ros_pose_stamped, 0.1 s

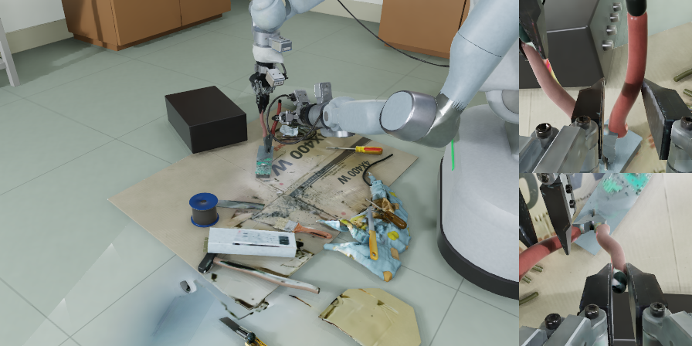R 582 -161 173, 5 5 -100, 62 78 8, 11. L 540 -191 138, 76 -52 -39, -62 -76 -18, 24. Camera 197 1084 791, 25 -80 -55, -95 -30 0
right_pose: {position: {x: 0.5816, y: -0.1611, z: 0.1726}, orientation: {x: 0.329, y: 0.944, z: 0.035, w: 0.017}}
right_gripper: {position: 0.0106}
left_pose: {position: {x: 0.5402, y: -0.1906, z: 0.1385}, orientation: {x: 0.769, y: -0.325, z: 0.539, w: 0.112}}
left_gripper: {position: 0.0241}

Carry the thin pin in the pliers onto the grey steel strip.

right_pose: {position: {x: 0.5817, y: -0.1612, z: 0.1726}, orientation: {x: 0.328, y: 0.944, z: 0.035, w: 0.016}}
right_gripper: {position: 0.0000}
left_pose: {position: {x: 0.5449, y: -0.1848, z: 0.1422}, orientation: {x: 0.778, y: -0.296, z: 0.537, w: 0.135}}
left_gripper: {position: 0.0237}
